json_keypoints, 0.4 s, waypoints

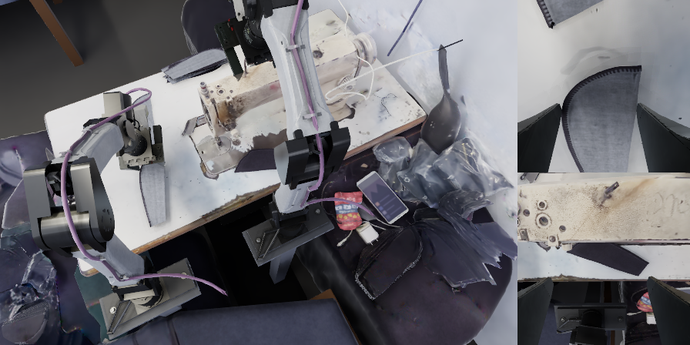R 275 -230 312, 49 0 -87, 0 -100 -1, 87. L 320 78 44, 31 -17 -94, -31 -95 7, 69. Camera -203 -9 857, 40 -19 -90, -44 -90 -1
{"right": {"points": [216.6, -230.5, 417.0, 275.4, -176.5, 312.7, 274.9, -283.5, 311.9]}, "left": {"points": [283.1, 98.0, 156.2, 306.3, 35.7, 46.8, 333.8, 119.9, 40.7]}}

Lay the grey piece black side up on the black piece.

{"right": {"points": [212.1, -216.0, 412.1, 270.8, -135.1, 326.9, 278.4, -238.7, 301.0]}, "left": {"points": [262.2, 119.1, 200.4, 307.0, 28.3, 124.2, 327.2, 100.9, 93.1]}}
